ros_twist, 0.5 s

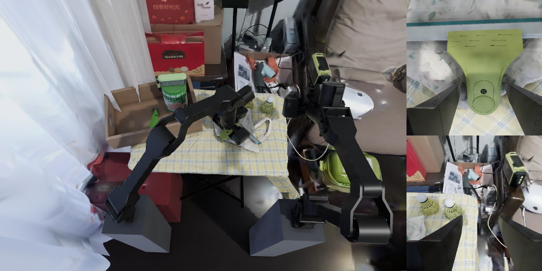R 356 -316 197, 80 -1 -60, -1 -100 1, 44. L 328 -54 29, 5 -6 -100, -75 -66 0, 54. Camera -185 20 887, 50 2 -87, 3 -100 -1

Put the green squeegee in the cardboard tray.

right_twist: {linear: {x: 0.000, y: 0.000, z: 0.000}, angular: {x: 0.00, y: 0.00, z: 0.00}}
right_gripper: {position: 0.044}
left_twist: {linear: {x: 0.001, y: 0.001, z: -0.002}, angular: {x: 0.00, y: 0.00, z: 0.00}}
left_gripper: {position: 0.023}
